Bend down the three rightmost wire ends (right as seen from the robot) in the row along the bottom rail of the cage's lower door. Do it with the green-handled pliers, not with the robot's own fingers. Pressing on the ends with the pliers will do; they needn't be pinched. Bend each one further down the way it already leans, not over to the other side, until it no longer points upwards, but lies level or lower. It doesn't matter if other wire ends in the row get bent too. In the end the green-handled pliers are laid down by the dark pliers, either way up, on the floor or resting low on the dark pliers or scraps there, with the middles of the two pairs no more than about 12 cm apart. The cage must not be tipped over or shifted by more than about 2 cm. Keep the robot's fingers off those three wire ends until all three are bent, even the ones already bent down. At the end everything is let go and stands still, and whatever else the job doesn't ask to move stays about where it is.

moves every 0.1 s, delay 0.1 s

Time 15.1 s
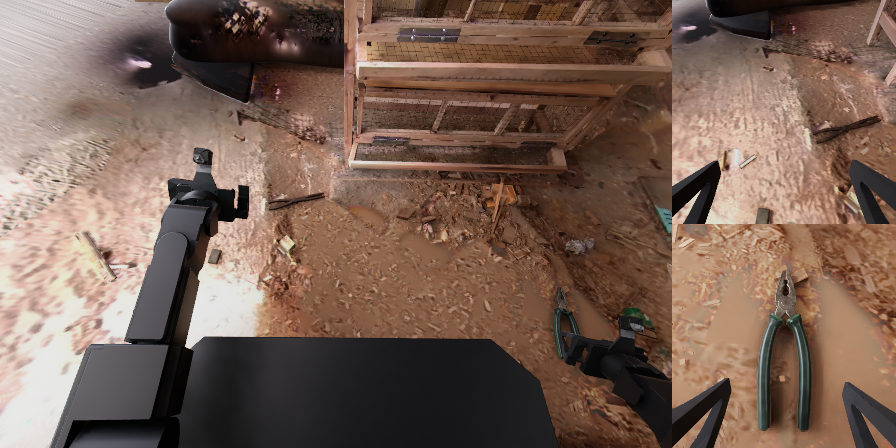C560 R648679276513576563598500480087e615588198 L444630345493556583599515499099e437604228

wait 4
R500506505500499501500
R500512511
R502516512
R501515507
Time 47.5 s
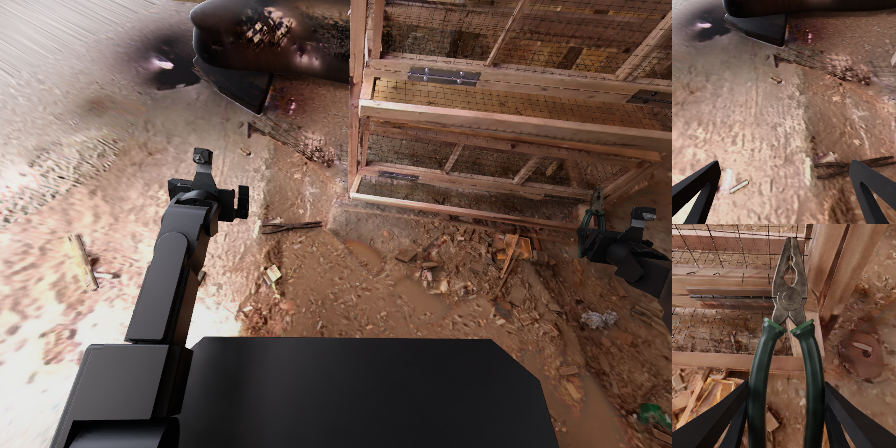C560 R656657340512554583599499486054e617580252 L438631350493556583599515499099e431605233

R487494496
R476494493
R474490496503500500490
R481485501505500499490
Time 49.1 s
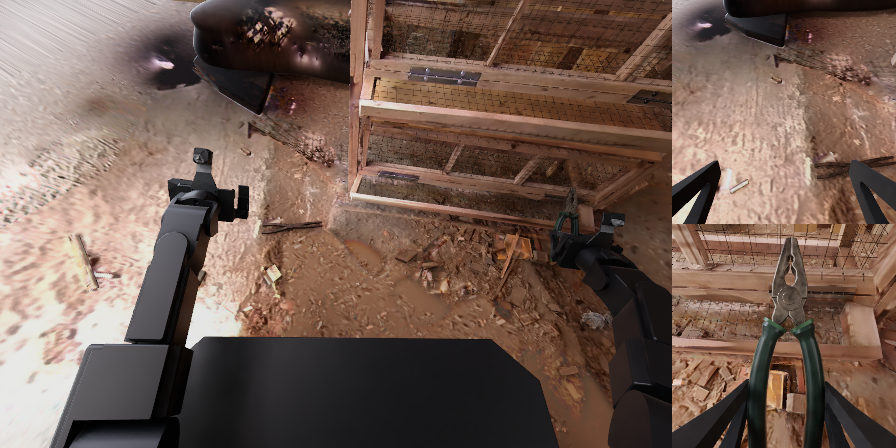C560 R637656335512553584599500486054e602596232 L438631350493556583599515499099e431605233

R504497498
R504497497
R502498498
R501500498
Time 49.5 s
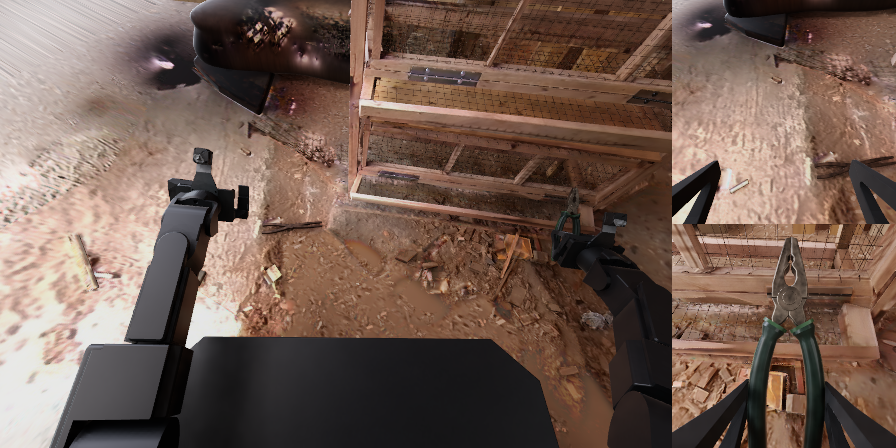C560 R638655335513553584599500485054e602596232 L438631350493556583599515499099e431605233

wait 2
B500503501
B500508502
B500512502
B500517503
B500519503
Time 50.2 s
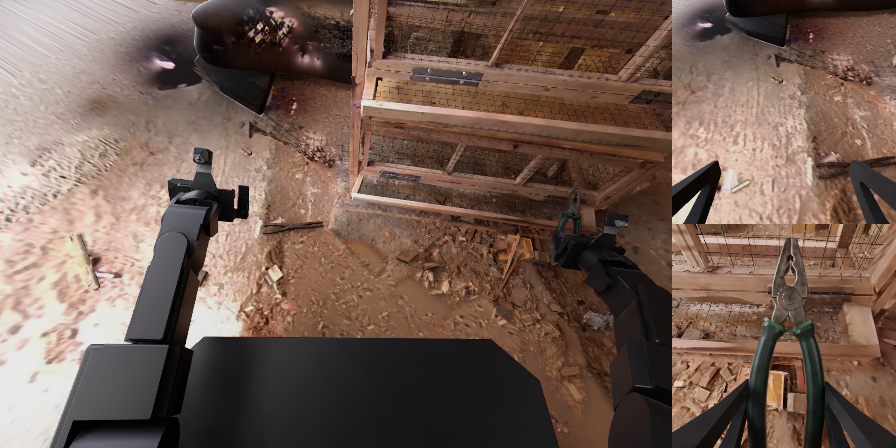C560 R637655335513553584599500485054e601596231 L437631350493556583599515499099e430605233

B500521503
B500521503
B500521503
B500521503
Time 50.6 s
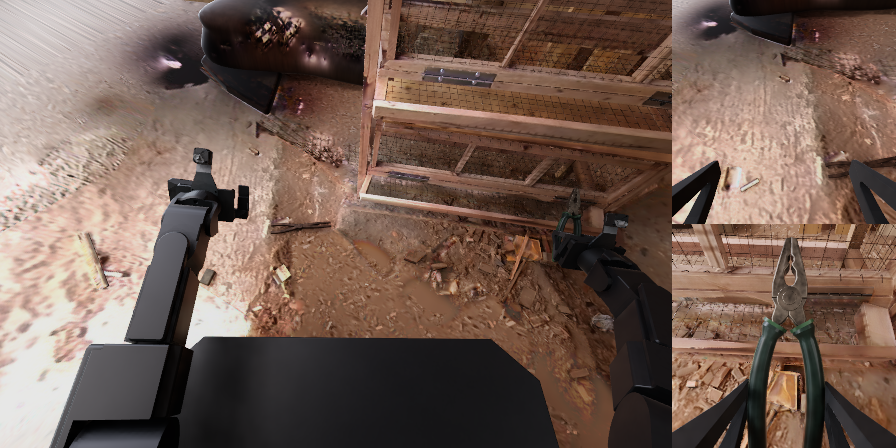C560 R636655335513553584599500484054e599596232 L436631351493556583599515498099e428605234

B500521503
B500521503
B499521503
B499521503
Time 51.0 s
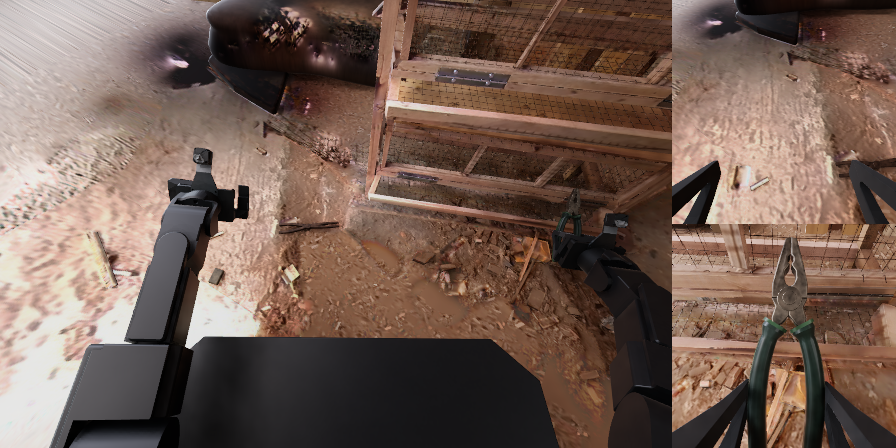C561 R641654332512553584599500486054e606595229 L441630345492556583599515500099e435604228

B499521503
B500521503
B500521503
B500521503
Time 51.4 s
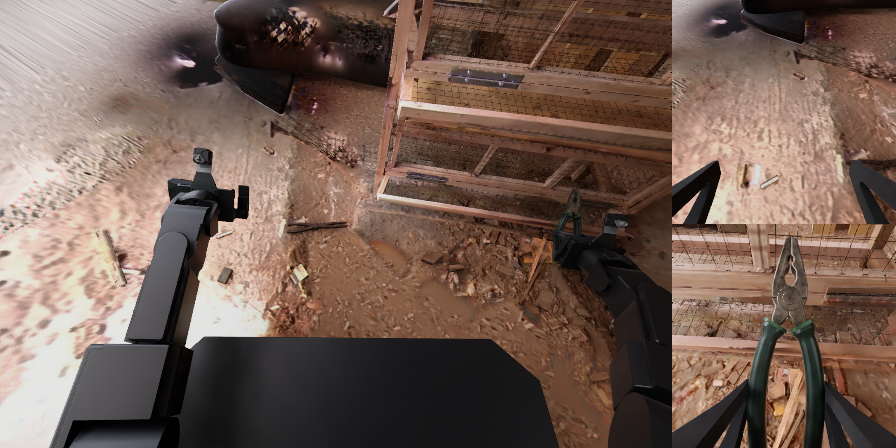C560 R636657337513553584599500485054e601599233 L437633351492556583599515499099e430608234

B500521503
B499521503
B499521503
B499521503
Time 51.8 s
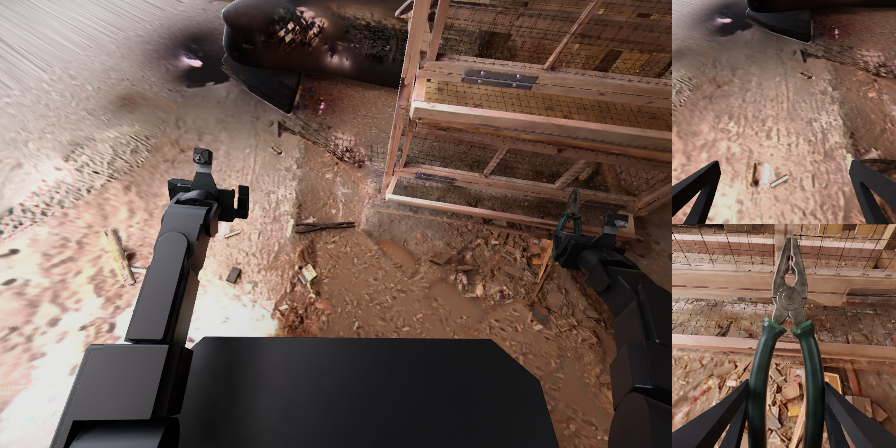C559 R637656334513552584599500484054e601598231 L438632350493556583599515498099e430607233

B500521503
B500521503
B500516502
B500511501
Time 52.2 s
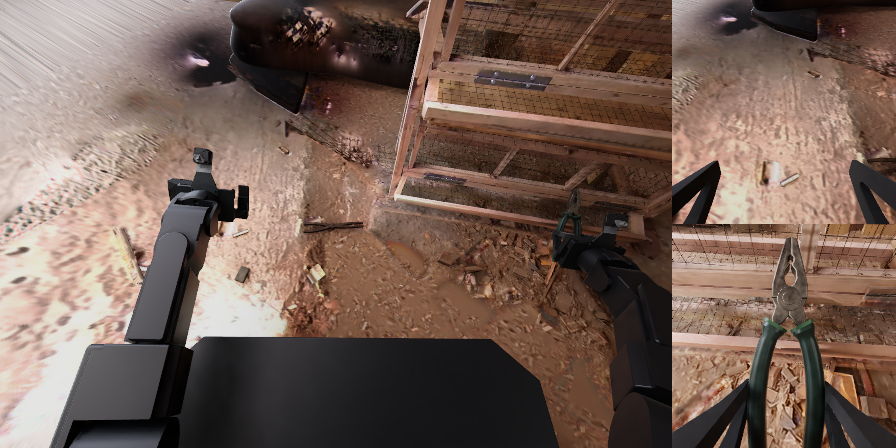C560 R636656332513552584599500485054e600597229 L436632348493556583599515499099e430606231

B499506501
hold
hold
hold
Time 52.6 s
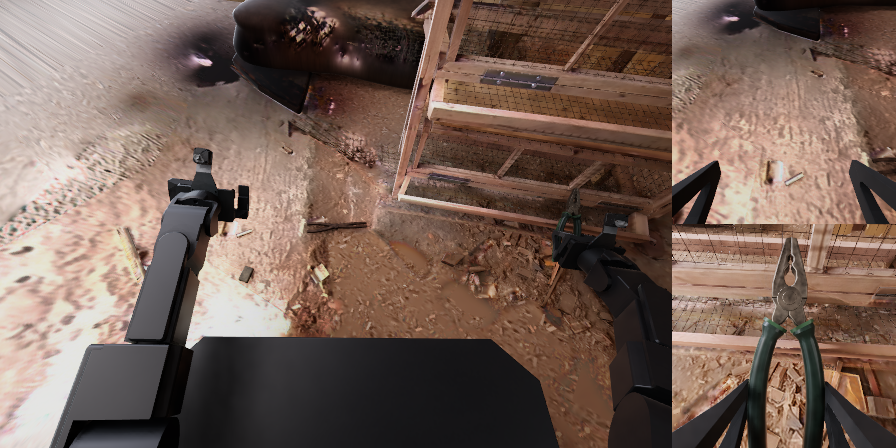C560 R640654335512552584599500486054e605596230 L440630348492556583599515500099e435604231

hold
R493498491499498499490
R485497482498496499490
R474498480497494498490
R466499485497493498490
R464495492498493498490
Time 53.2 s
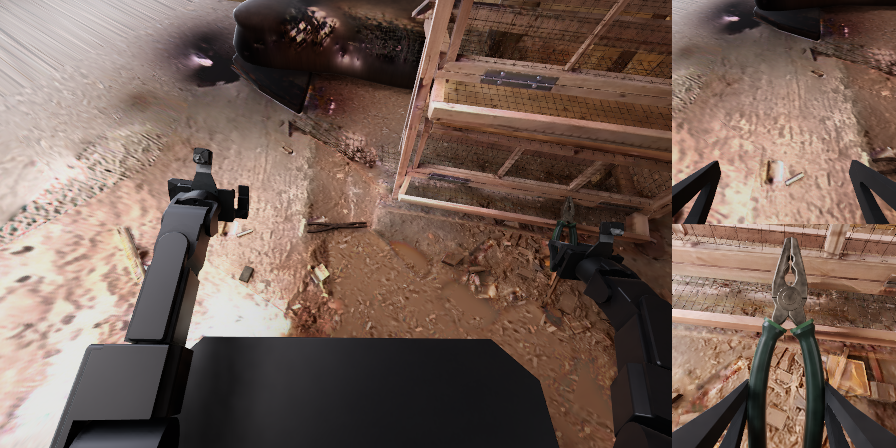C560 R634654328509556583600498491054e603597224 L440630348492556583599515500099e435604231

R463495496498491498490
R461497498497490497490
R459500497495490497490
R469500498497492498490
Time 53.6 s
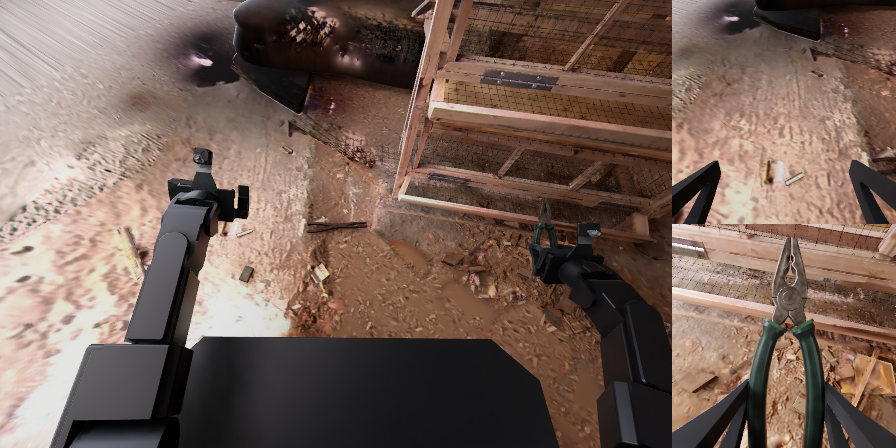C560 R621653326501559581600496501054e599599218 L440630348492556583599515500099e435604231

R469500499497491498490
R466502499495490497490
R460501499495488497490
R468502500496491498490
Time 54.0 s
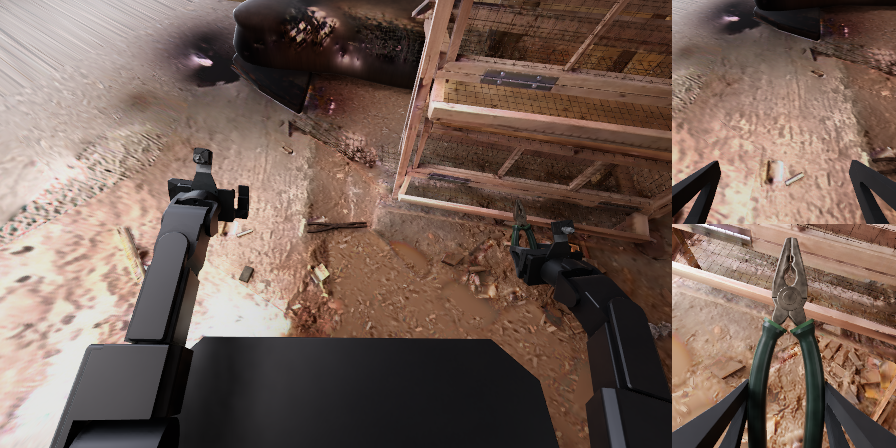C560 R609653326494563577599494513054e597600216 L440630348492556583599515500099e435604231

R469503500496491497490
R467504499495490497490
R459503501494487497490
R470502501496491498490
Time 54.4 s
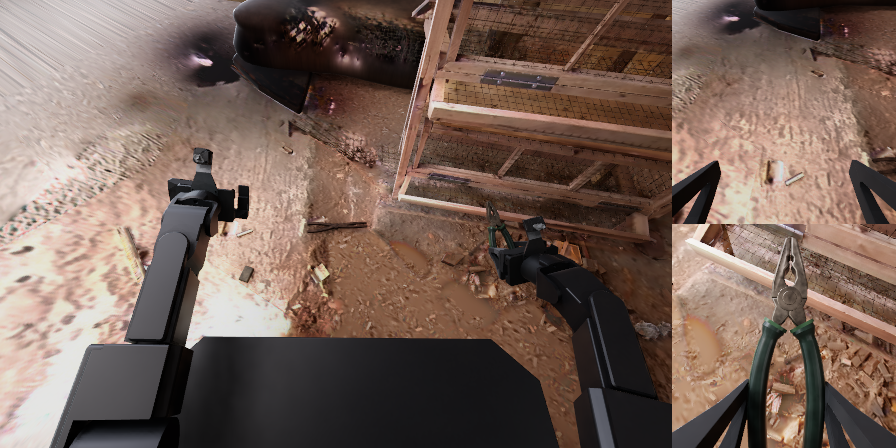C560 R597654325486568572596492526054e596601217 L440630348492556583599515500099e435604231

R471502502497492498490
R468501504495490497490
R460501506495487497490
R456499511496487497490
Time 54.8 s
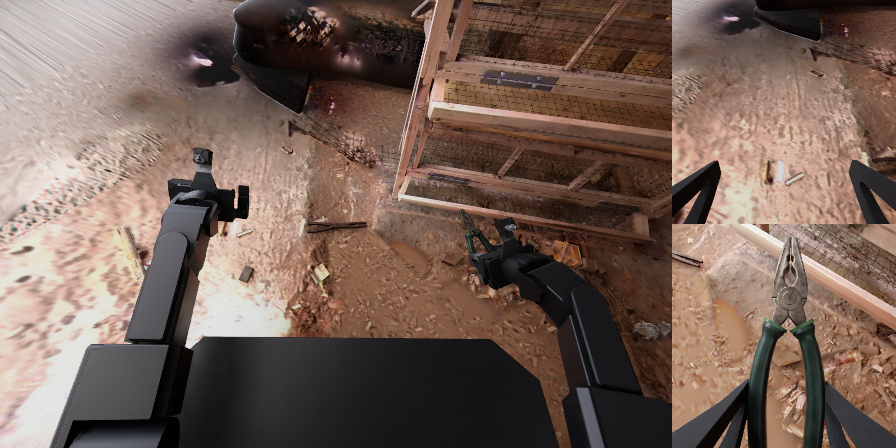C560 R585656323479574564592492539054e594601218 L440630348492556583599515500099e435604231

R458498512496487497490
R459499511496487497490
R459500510496487497490
R459502510496488497490
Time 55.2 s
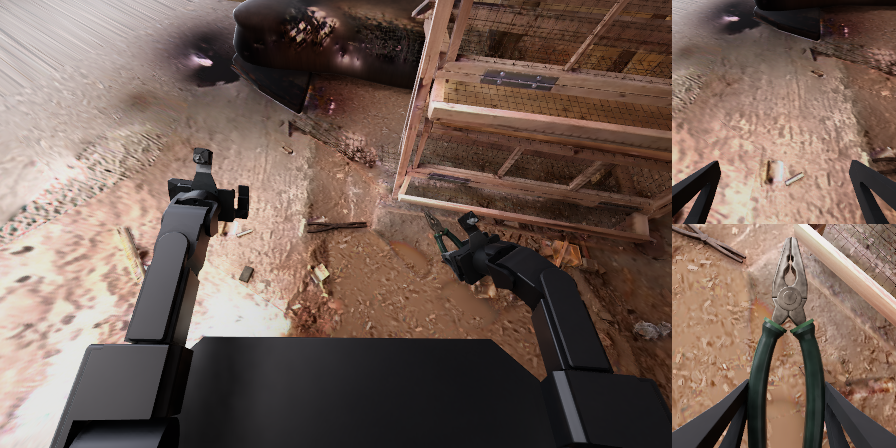C560 R570657325472580554583492555054e592602225 L440630348492556583599515500099e435604231

R459505509495488497490
R472504507496492499490
R473505507496492498490
R470507506495491497490
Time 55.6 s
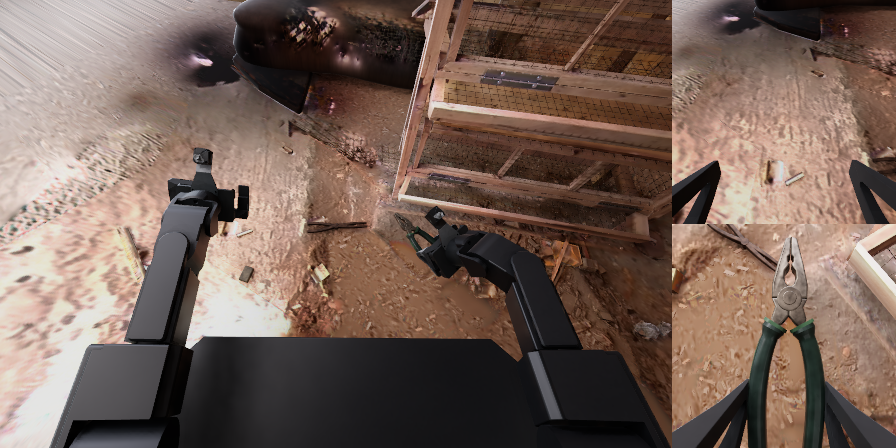C560 R557658326467583545575494566054e588603232 L440630348492556583599515500099e435604231

R460508508495489497490
R467504507497492499490
R470507507497493498490
R470510506496492497490
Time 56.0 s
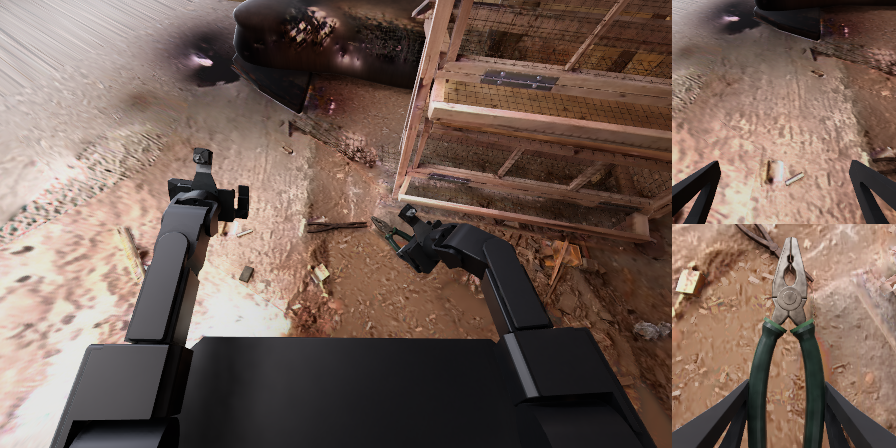C560 R545660328464586537567495574054e584603239 L440630348492556583599515500099e435604231

R462511508495490497490e486497532
R468507507496492498490
R472510506497494498490
R473515506497494497490
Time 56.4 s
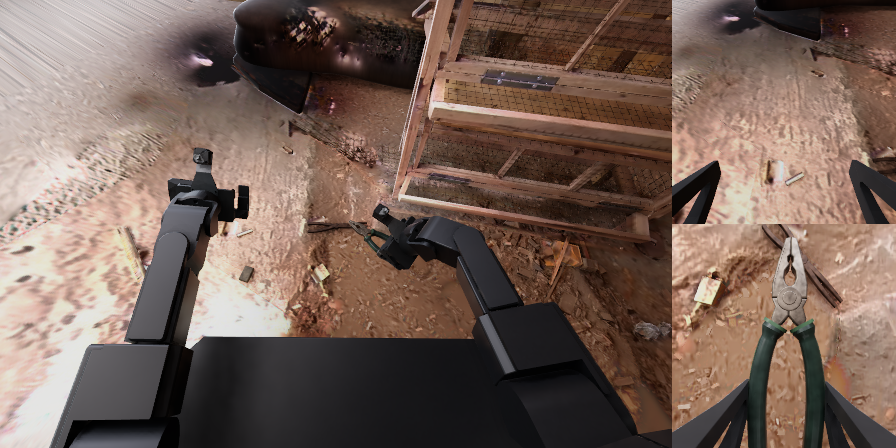C560 R533663329463588530559497581054e580603247 L440630348492556583599515500099e435604231

R464518506495492497490
R470511505496494498490
R475514506498497499490
R478523506
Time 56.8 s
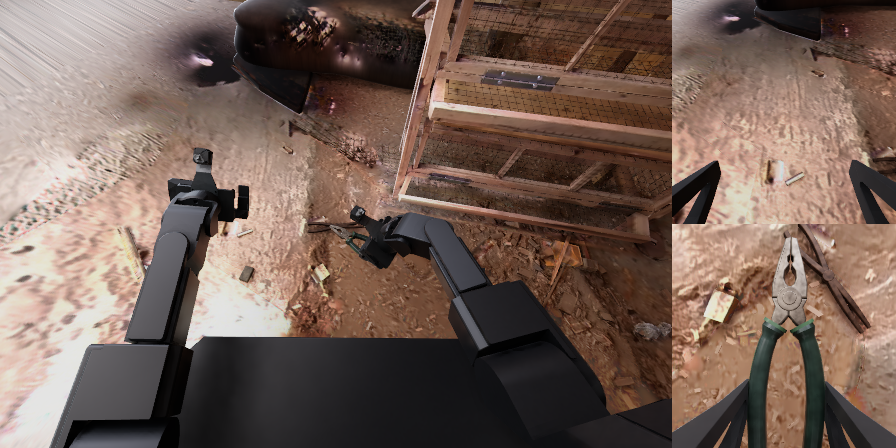C560 R522668331463590524553499585054e573601255 L440630348492556583599515500099e435604231

R475530503498498498490
R476533500497497499490
R483536500498498498490
R496526500498499497490
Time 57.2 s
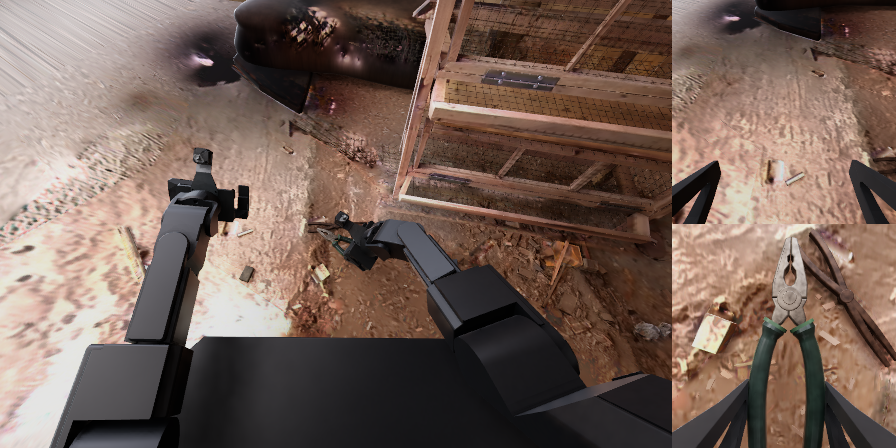C560 R514679333461589525553499585054e567599263 L440630348492556583599515500099e435604231

R501523495496498497490
R501522497498498498490
R501517501498498497490
R500510499498499497490
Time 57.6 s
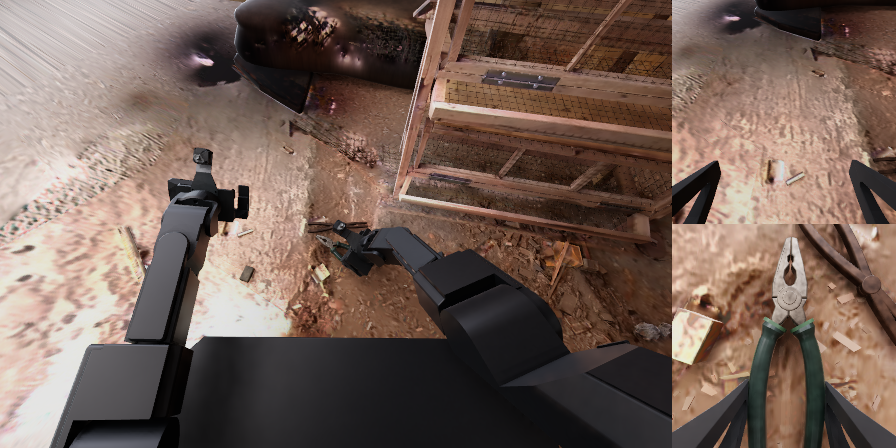C560 R513688333462589524553500585054e563595272 L440630348492556583599515500099e435604231

R501506498499499497490
R500505498
R499502501500498498525e496492511
R499500502499498498525
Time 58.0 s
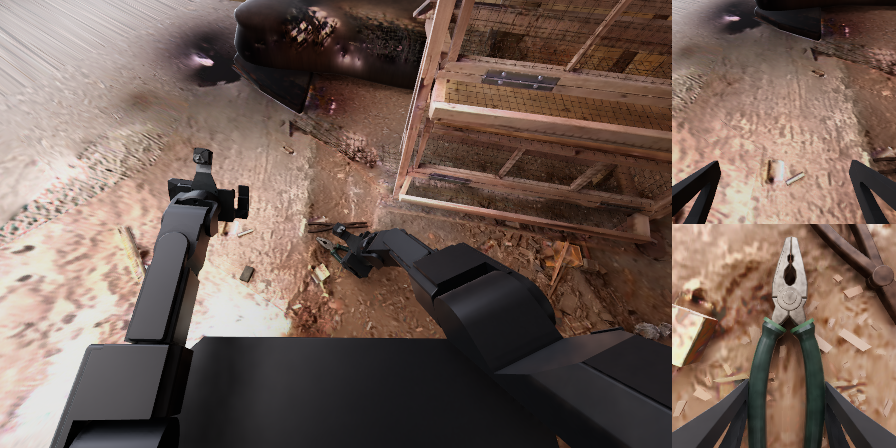C560 R513690333462590524553500585055e561592275 L440630348492556583599515500099e435604231

R501500500499498498523
R503502498499498497505
R503503497
R504504496
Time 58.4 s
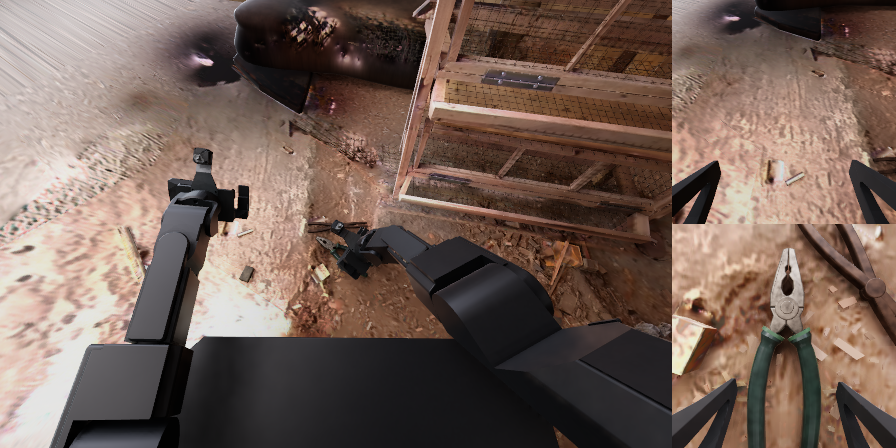C560 R512689334462589524553499585078e560591277 L440630348492556583599515500099e435604231

R503502498
R501491499
R501481500
R499467505504501504500
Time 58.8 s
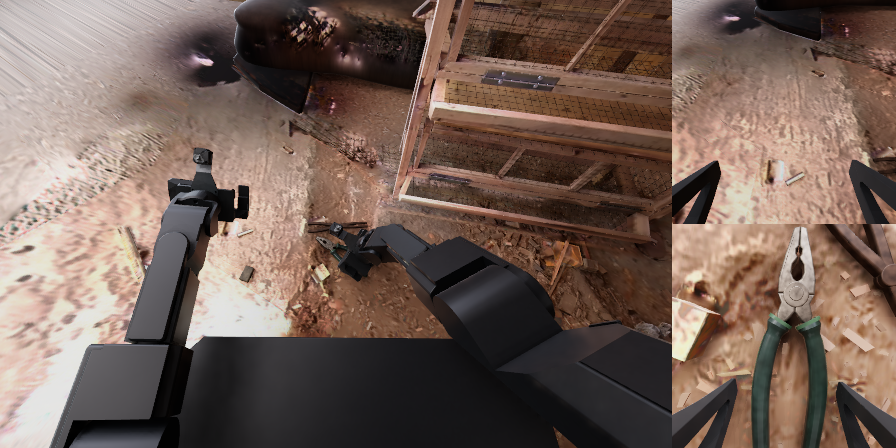C560 R513688332466592520550499587078e561592275 L440630348492556583599515500099e435604231

R506463500502502503500
R511455498503502502500
R512449499504502502500
R517449496504502503500
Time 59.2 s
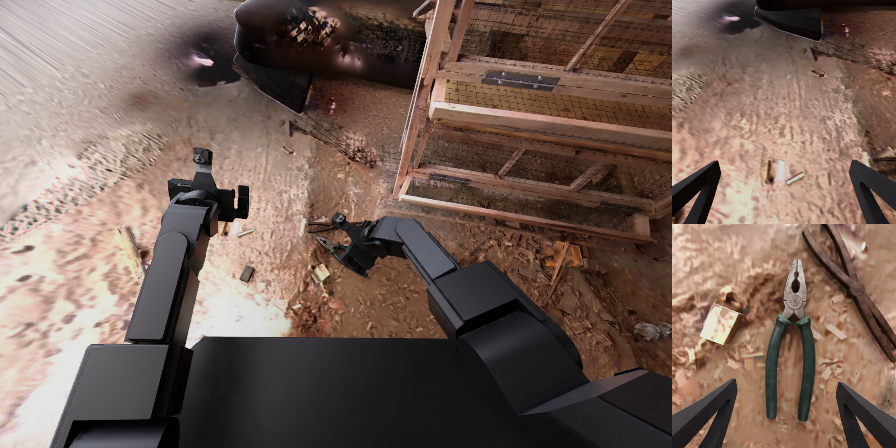C560 R515674331466592520550500586078e569599262 L440630348492556583599515500099e435604231

R523452492503501503500
R520471495503501501500
R511489499503502500500
R504500498
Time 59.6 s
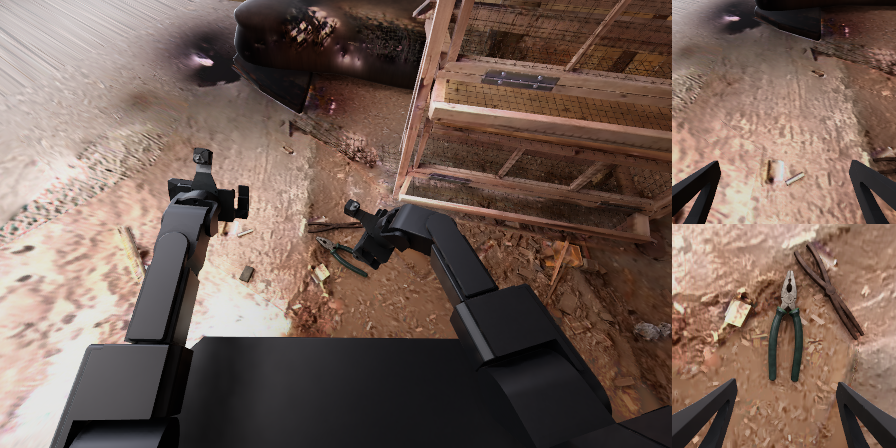C560 R521659329464590523550498586078e575602252 L440630348492556583599515500099e435604231

R503502496
R503502495
R503503495
R502502497
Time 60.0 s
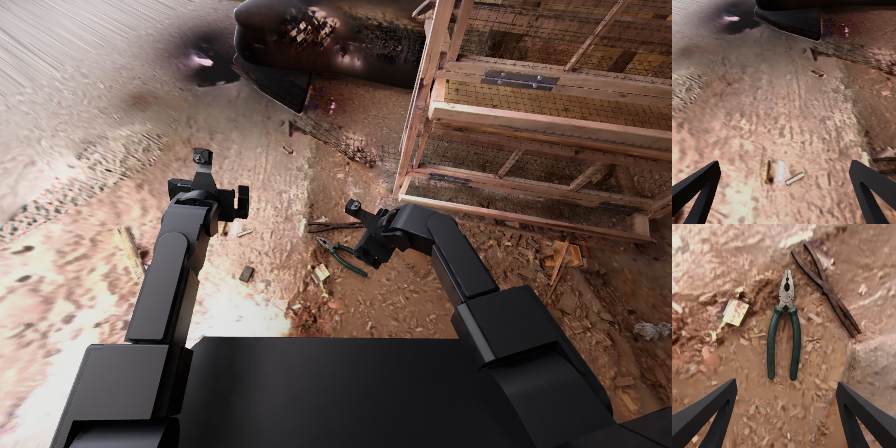C560 R521659329464590523551498586078e575602252 L440630348492556583599515500099e435604231

hold
hold
hold
hold
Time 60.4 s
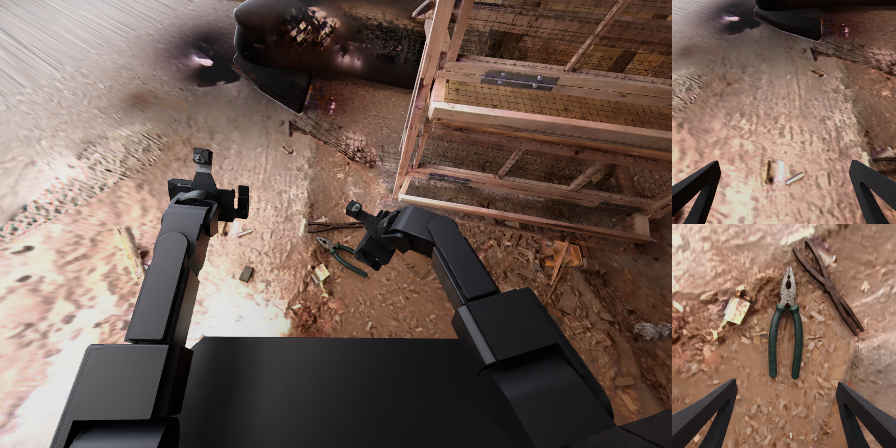C560 R521659328464590523551499586078e575603251 L440630348492556583599515500099e435604231

hold
hold
hold
hold
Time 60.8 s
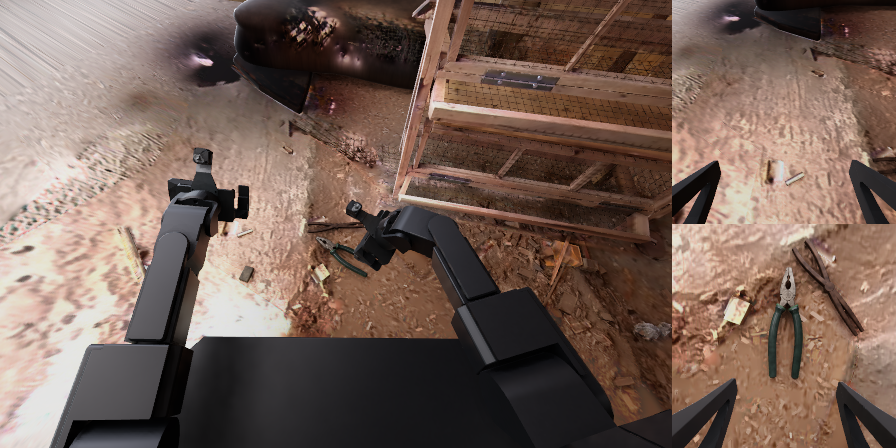C560 R521659328464590523551499586078e575603251 L440630348492556583599515500099e435604231

hold
hold
hold
hold
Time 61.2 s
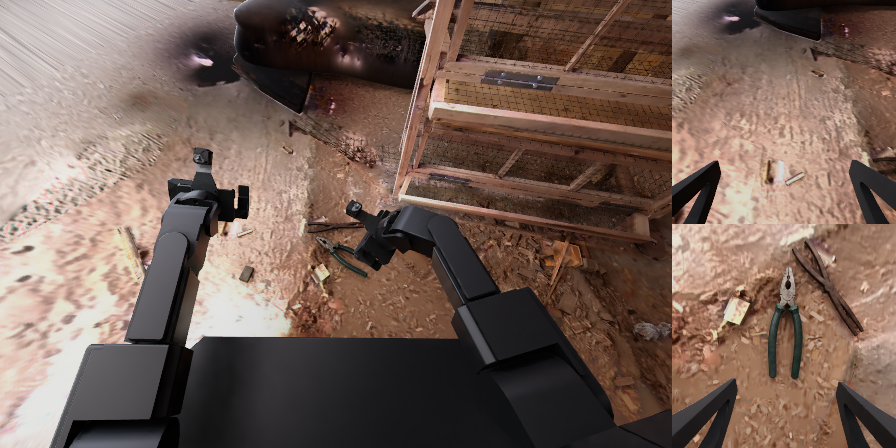C560 R521659328464590523551499586078e575603251 L440630348492556583599515500099e435604231

hold
hold
hold
hold
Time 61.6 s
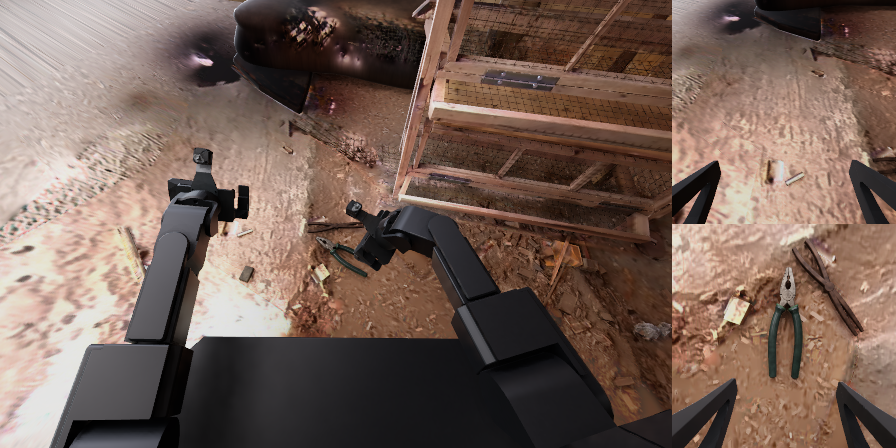C560 R521659328464590523551499586078e575603251 L440630348492556583599515500099e435604231

done
